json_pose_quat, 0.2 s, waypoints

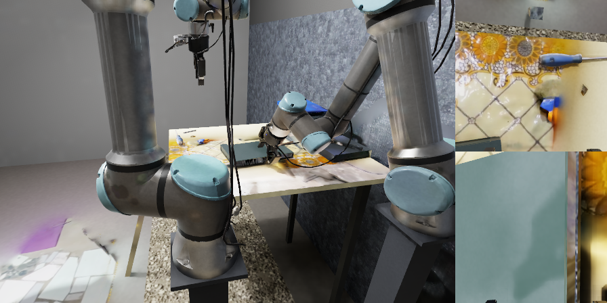R 431 12 34, 57 7 -82, -81 -11 -57, 74. L 593 240 308, 20 0 -98, 98 3 20, 72. Camera -443 336 462, 89 -18 -41, -20 -98 0
{"right": {"position": [0.431, 0.012, 0.034], "rotation": [0.225, -0.717, 0.629, -0.198], "gripper": 0.074}, "left": {"position": [0.593, 0.240, 0.308], "rotation": [0.073, 0.691, 0.715, 0.070], "gripper": 0.072}}

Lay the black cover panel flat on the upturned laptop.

{"right": {"position": [0.418, 0.010, 0.049], "rotation": [0.220, -0.718, 0.631, -0.194]}, "left": {"rotation": [0.071, 0.696, 0.711, 0.068], "gripper": 0.073}}
